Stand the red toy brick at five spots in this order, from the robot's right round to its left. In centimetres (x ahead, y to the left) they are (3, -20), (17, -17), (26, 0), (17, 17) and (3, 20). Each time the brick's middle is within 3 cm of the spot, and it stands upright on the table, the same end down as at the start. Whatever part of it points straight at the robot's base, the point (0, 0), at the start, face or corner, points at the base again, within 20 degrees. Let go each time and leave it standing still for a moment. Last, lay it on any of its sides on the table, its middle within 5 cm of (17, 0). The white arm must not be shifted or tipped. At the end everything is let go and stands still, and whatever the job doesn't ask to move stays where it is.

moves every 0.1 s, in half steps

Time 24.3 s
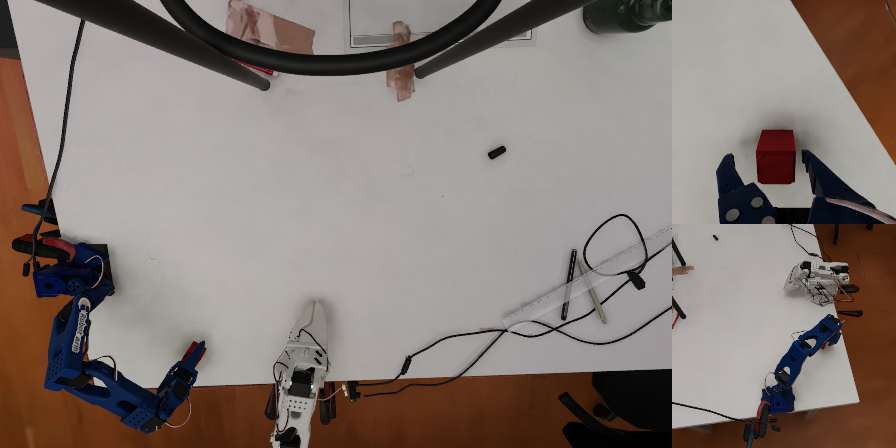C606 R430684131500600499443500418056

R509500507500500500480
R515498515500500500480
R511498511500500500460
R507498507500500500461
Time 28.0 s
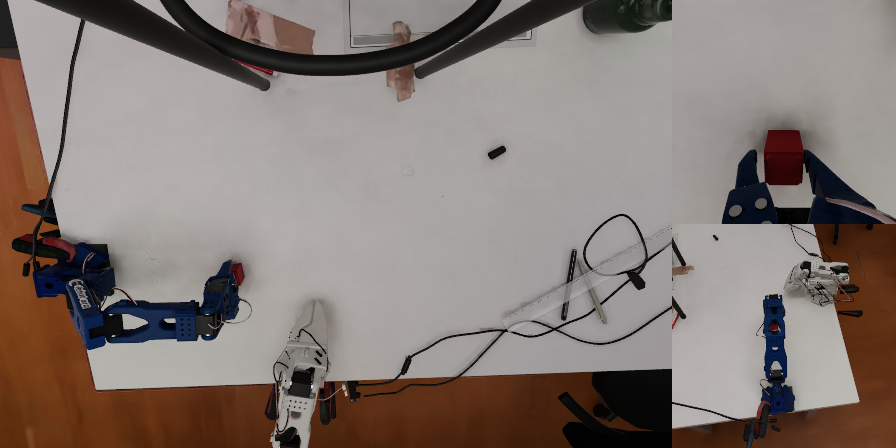C606 R453684174501600500517500401038

R503498490500500500518
R503498486500500502513
R503498488
R499500490
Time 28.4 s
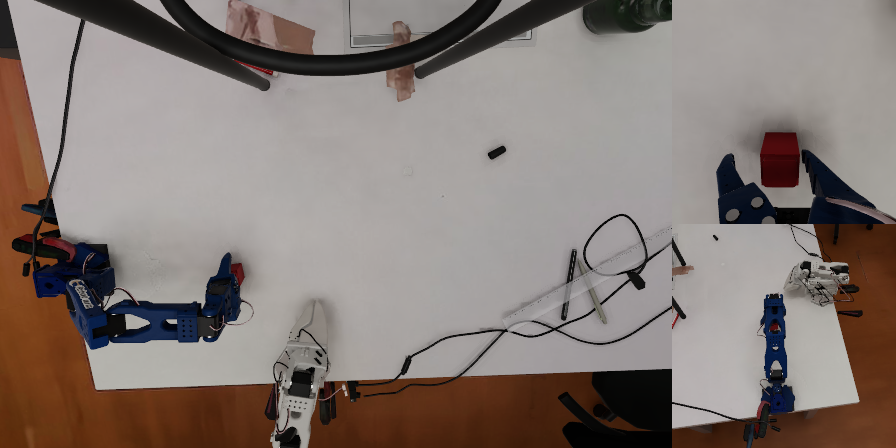C606 R454684174501600500517500401056

R499500494
R500500496
R498500496
R498500496
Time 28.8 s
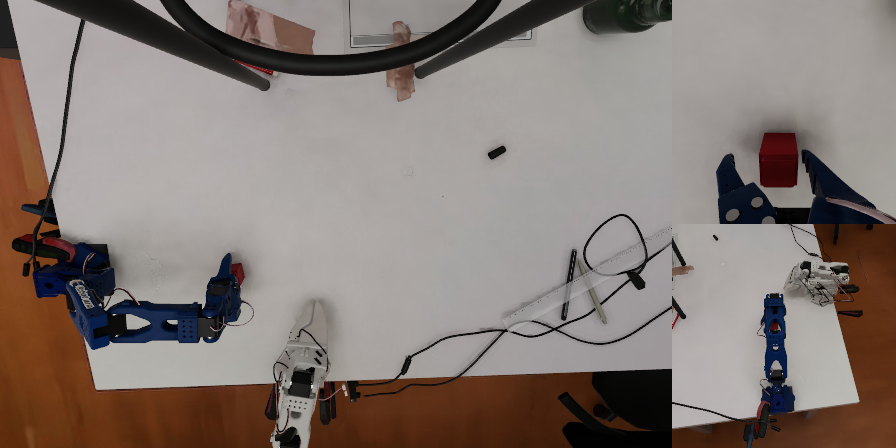C606 R454684173501600500517500401056

R498500496
R498500496
hold
hold
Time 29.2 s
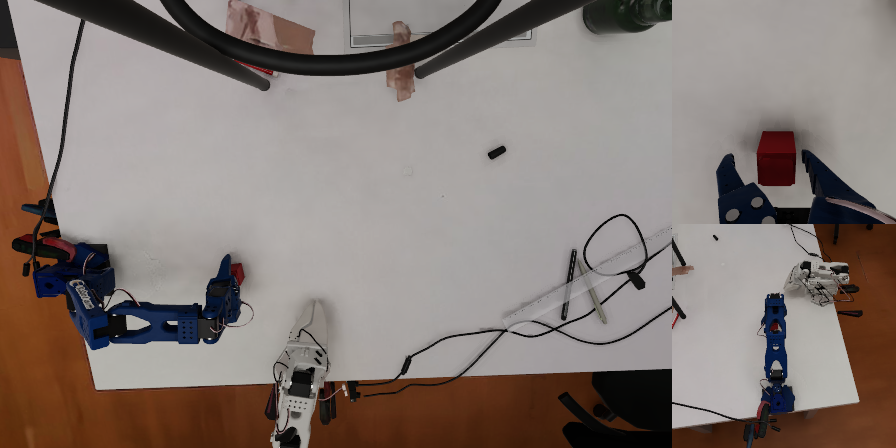C606 R454684173501600500517500402056

hold
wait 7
R499502510500500500480
R496502522500500500480
R498500518500502498460
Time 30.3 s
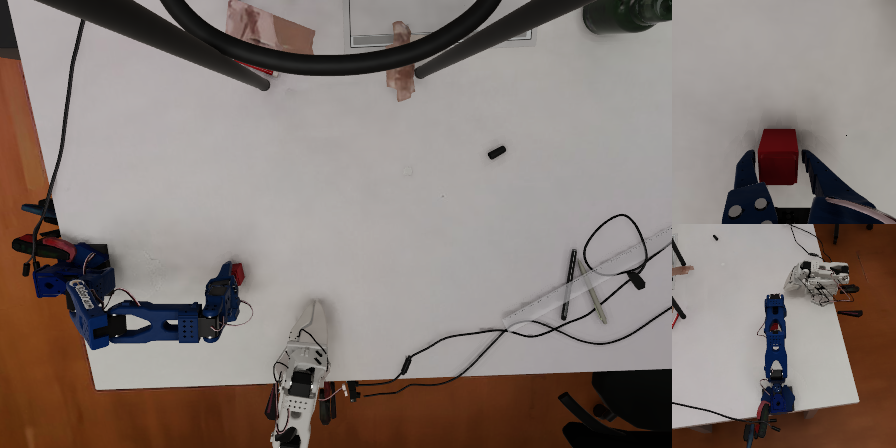C606 R453684173499600500517500401039

R501498510500502496461
R504496504500502496471
R504496504500502496471
R504496504500502496471
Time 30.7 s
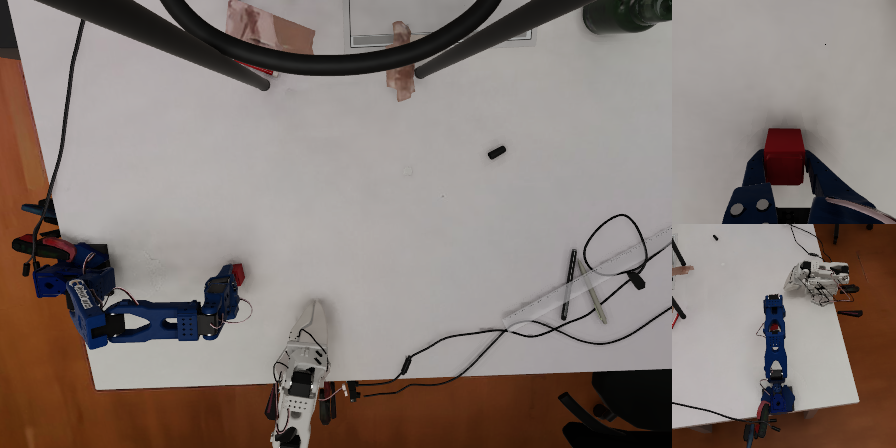C606 R453685174499600500517500401030

R503482514500496496490
R502470524500490496490
R496470543500482500490
R493474557500476498490
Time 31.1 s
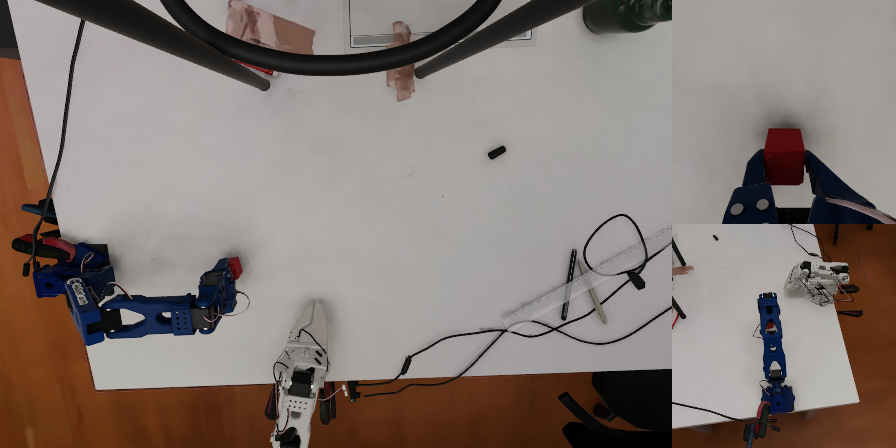C606 R452681180499600500526500403030

R488482567500470498490
R482488568500470498490
R476494566500470500490
R473498563500470500490
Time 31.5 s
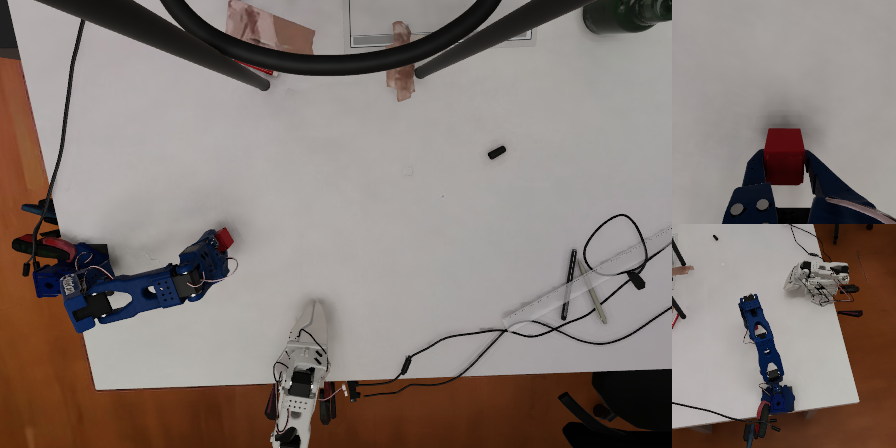C606 R449678194500600500547500412030

R469500561500470500490
R467500559500470500490
R465500557500470500490
R463500555500468500490
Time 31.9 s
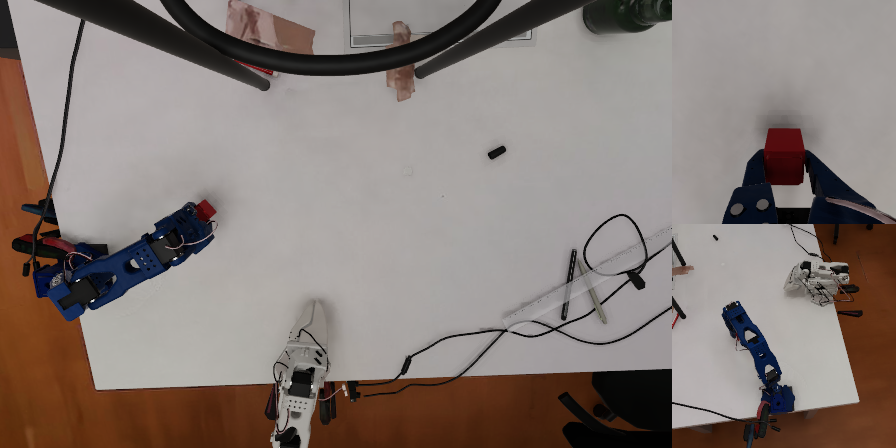C606 R442678207499600500566500425030

R459504554502468498490
R460508546502472498490
R472506529500482500490
R480512520500488500490
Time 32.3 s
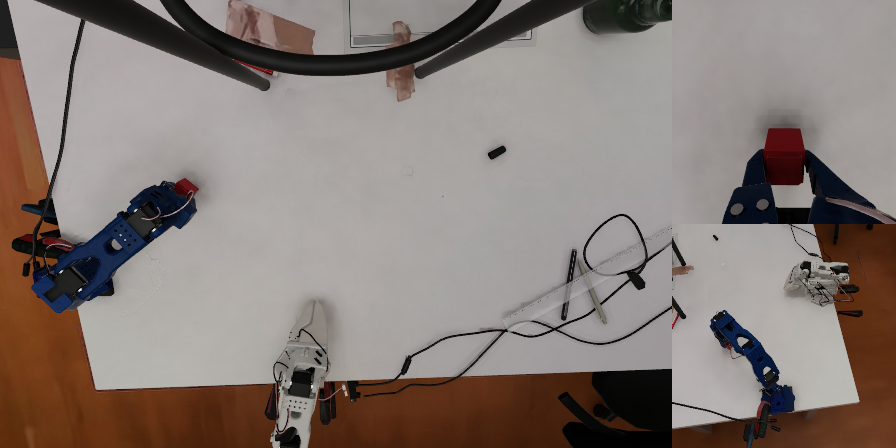C606 R435680215500600500578500437030

R482516520500488500490
R479516518500488500490
R489512509500494500490
R494514503
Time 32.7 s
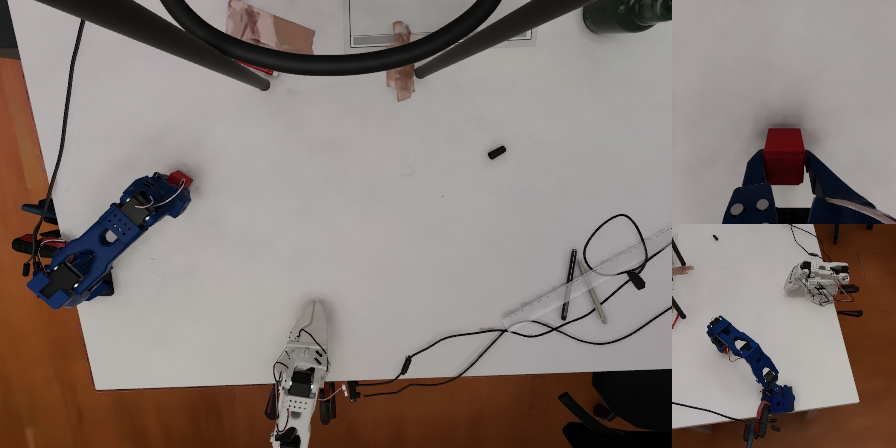C606 R432682217500600500581500442030

R500516502
R498516500
R496512498498500502514
R496508498498500502509
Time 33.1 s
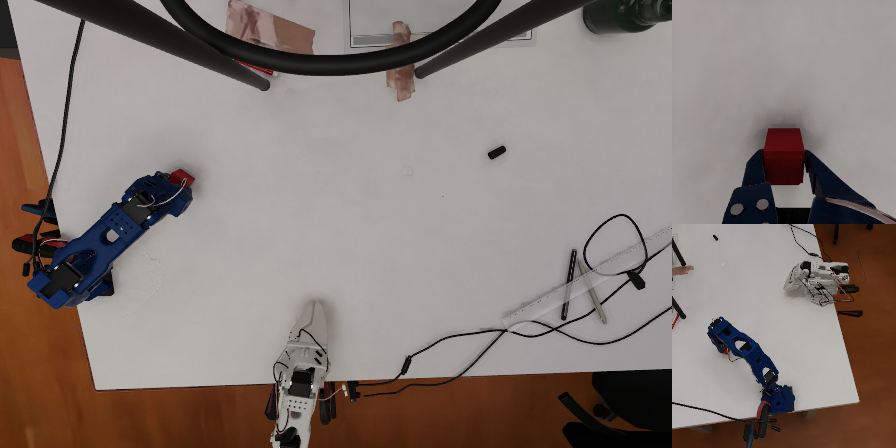C606 R433684218501600501581500442034

R498506500500500500508
R498506500
R498504500
hold
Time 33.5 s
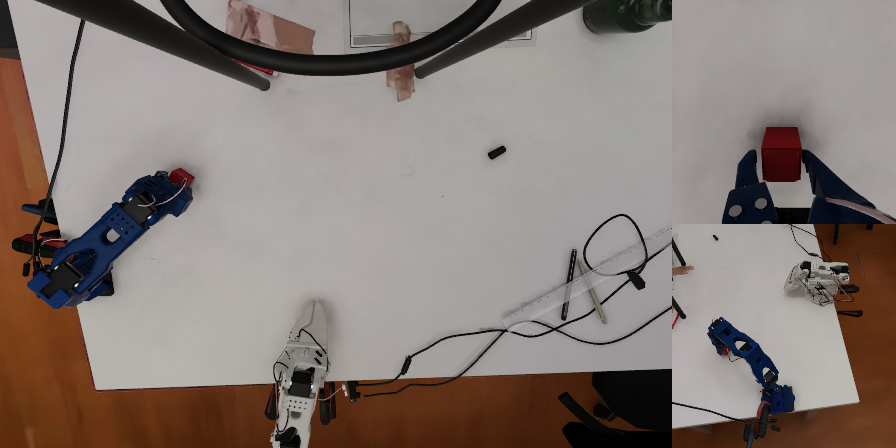C606 R432684218501600501581500442038

R504500498500500500518
R507498493498500500518
R511498491498500500513
R511498491
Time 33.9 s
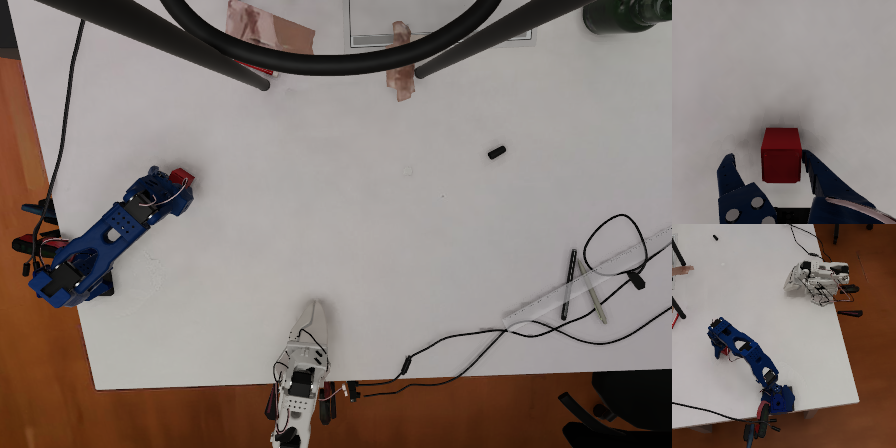C606 R433684217501600501582500442056

R509498493
R504500496
hold
hold
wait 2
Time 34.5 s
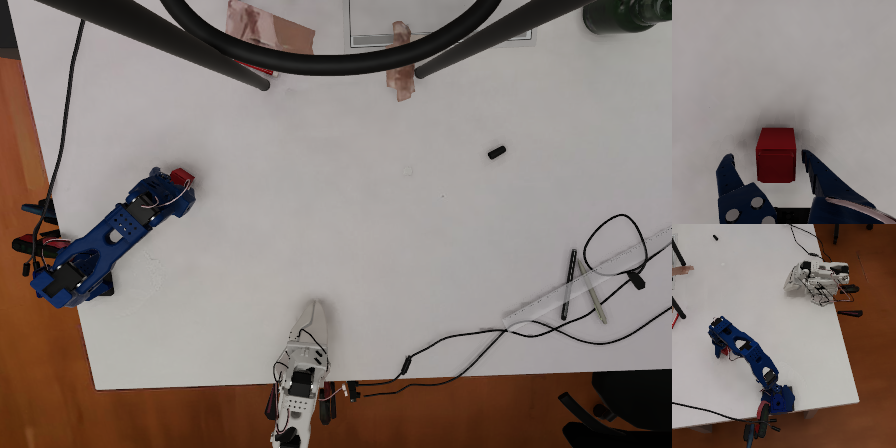C606 R433684217501600501582500442056

hold
hold
hold
hold
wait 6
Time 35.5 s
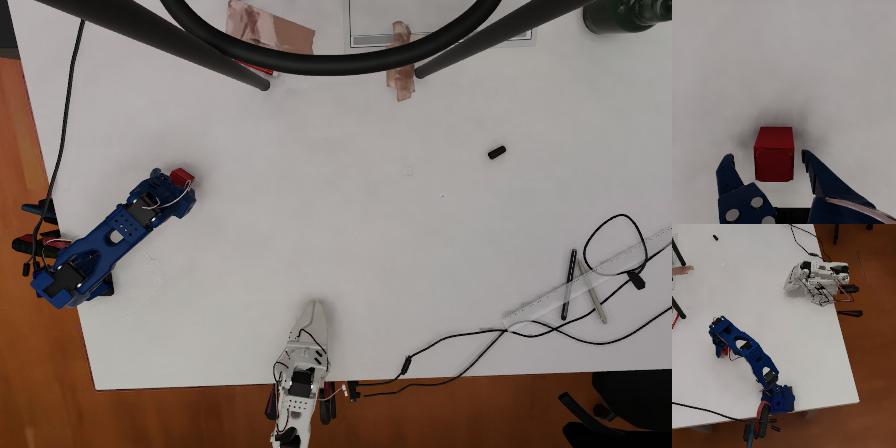C606 R434684217501600500582500442056

R495500512500500500480
R490500525500500500480
R492500519500500500460
R493500509500500500461
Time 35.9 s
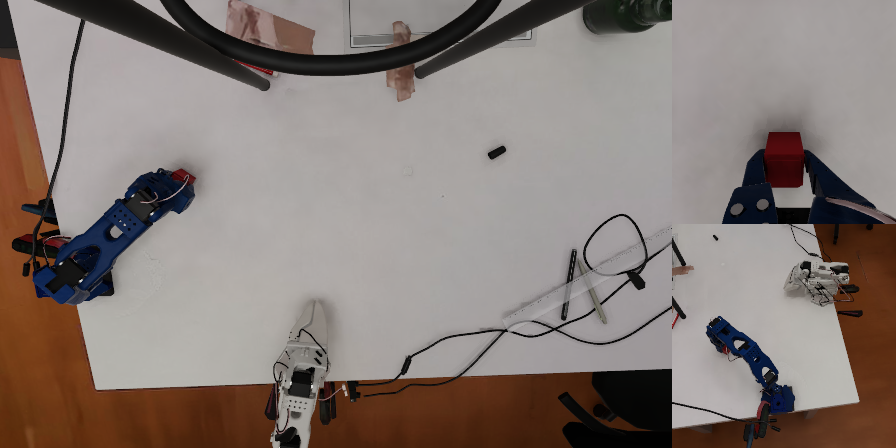C606 R433684219501600501582500443030

R496502502500502500471
R496500502500502500471
R496500502500502500471
R489486507500498500490
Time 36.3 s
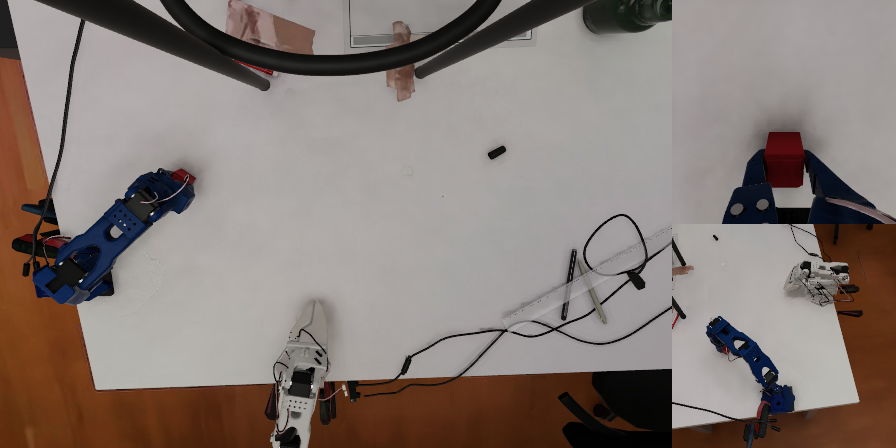C606 R433684219500600500582500443030

R483472512500492500490
R463470517500482500490
R452474522504476498490
R441484519502472498490
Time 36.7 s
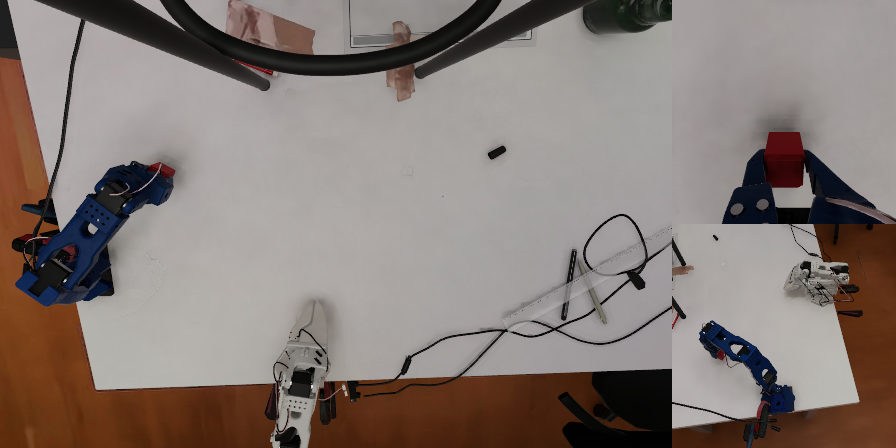C606 R425679222500600500589500454030

R439492515500472500490
R439496513500470500490
R439498511502470500490
R438500505502470500490
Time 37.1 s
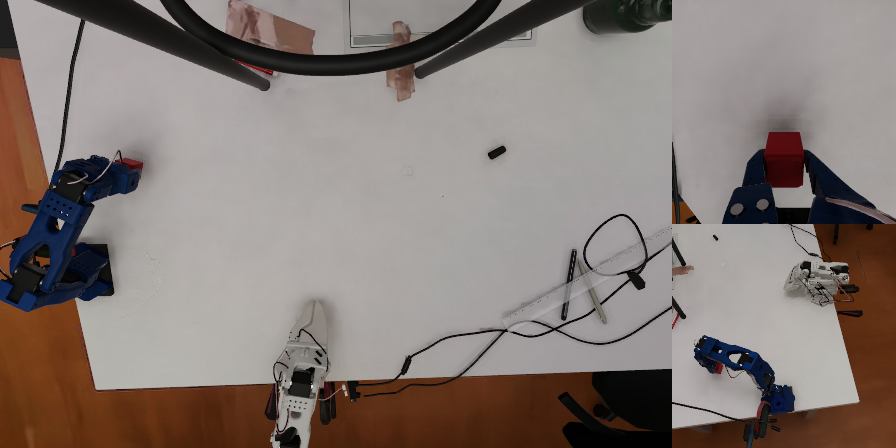C606 R412678225500600499597500474030

R440498501502470500490
R444504497502470500490
R447508497502472500490
R468508497500482500490
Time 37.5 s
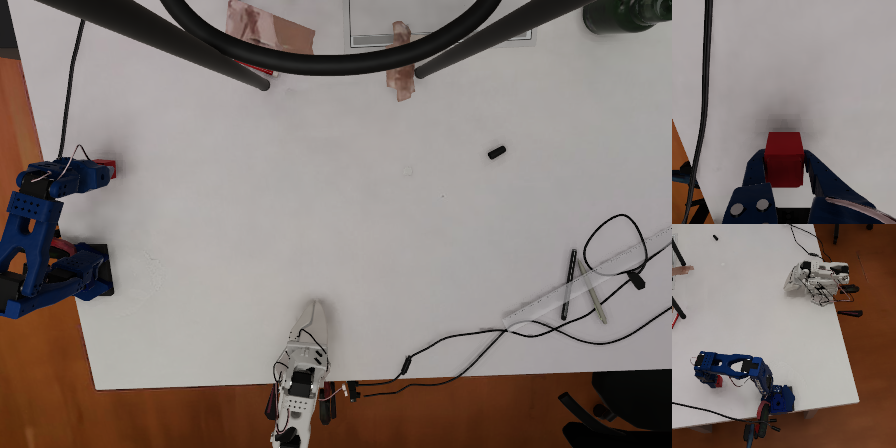C606 R402679225500600499600500492030

R476512496502486500490
R476518496504486500490
R480516496502488500490
R490516499
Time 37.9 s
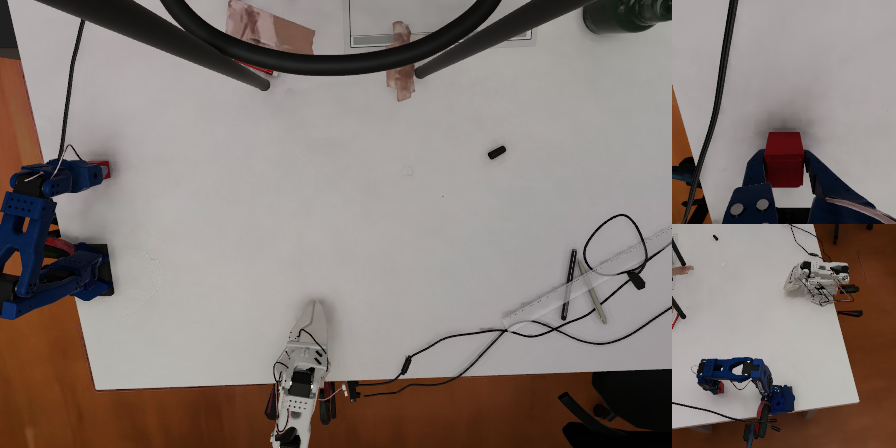C606 R397682224500600500600500500030

R496516500
R498516498
R498510498500498500514
R498506498498498500509
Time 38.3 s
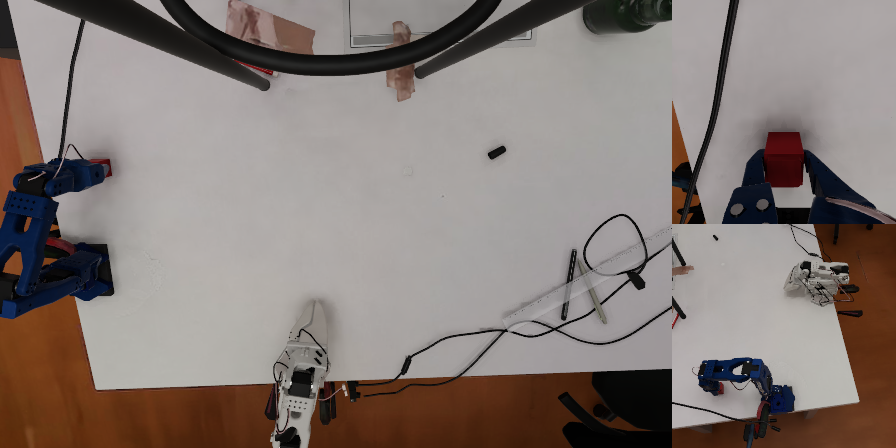C606 R397684224500600501600500500034

R498504498498498500508
hold
hold
hold
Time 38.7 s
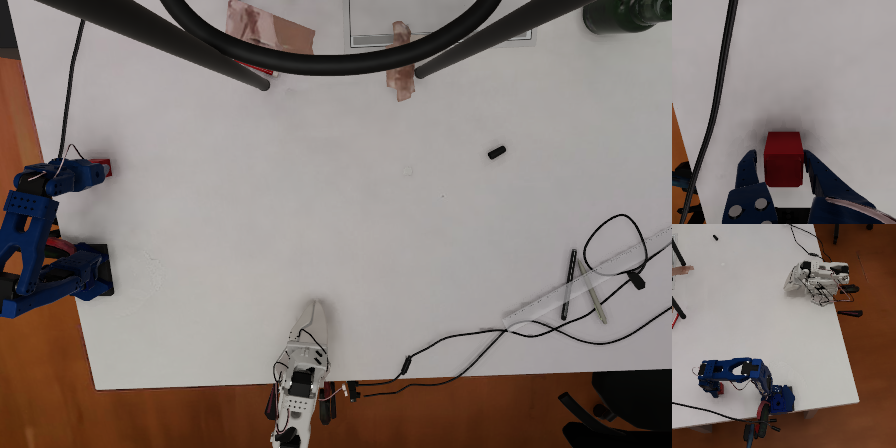C606 R397684224500600501600500500038

R504500500496498500524
R510498499492500503524
R516496501490500503517
R514494501492500503500
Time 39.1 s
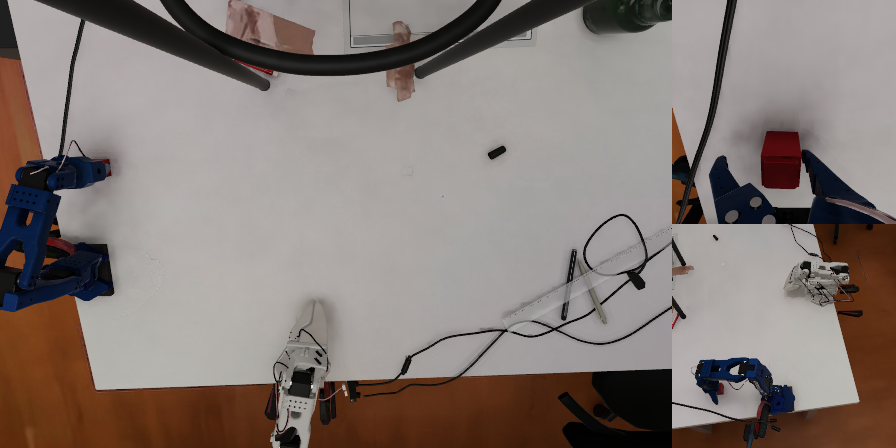C606 R398685224499600495600501503062

R510496499482502504505
R506498497470502507500
R506498499469502509500
R508496499470504507500
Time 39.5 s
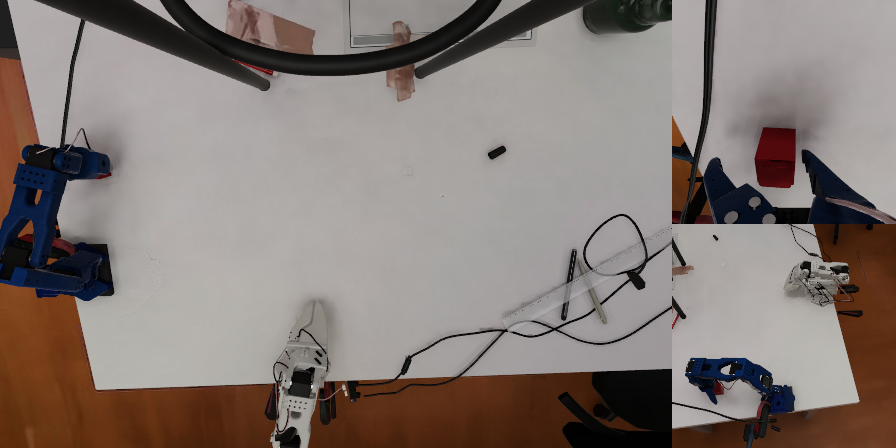C606 R398684223494596474600507501066

R506496501484502503500
R504498502
R504498500
R504498500
R504498498
R504498500
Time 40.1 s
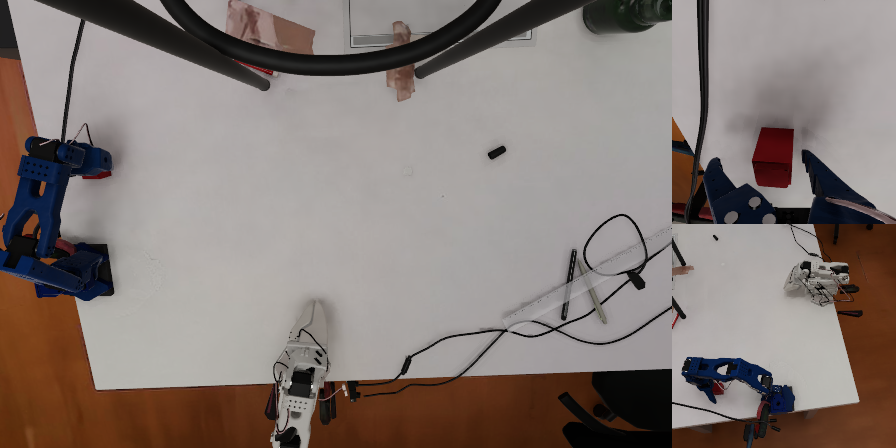C606 R399684223493595470600508500066

hold
hold
hold
hold
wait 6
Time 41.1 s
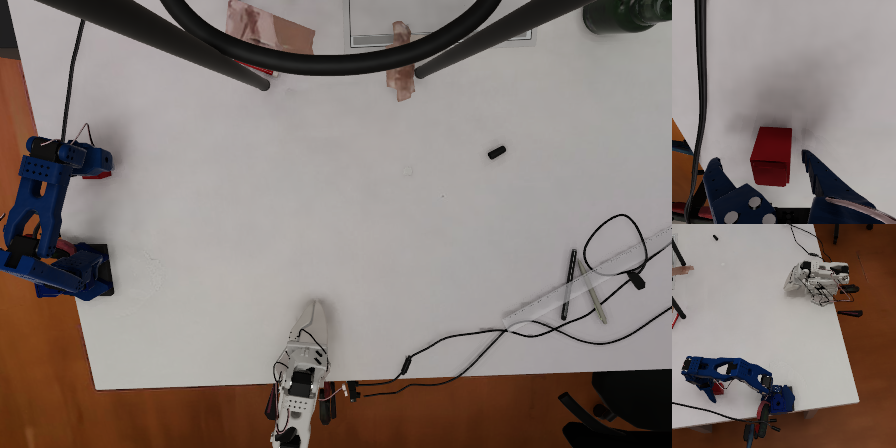C606 R399684224493595471600508500066

R486500503500500498471
R473502508499498494471
R481500508500500496460
R490500503500500498460
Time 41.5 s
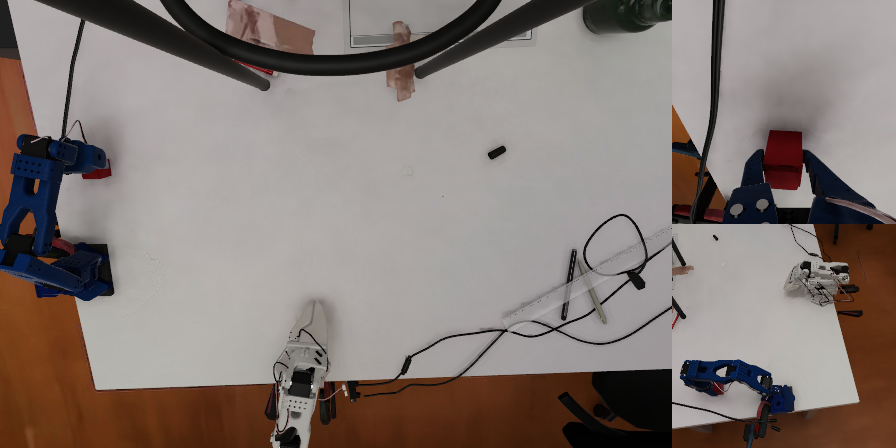C606 R397684224494595470600507501031

R496500500500502498469
R498500500500504498470
R498500500500502498470
R498500500500502498470
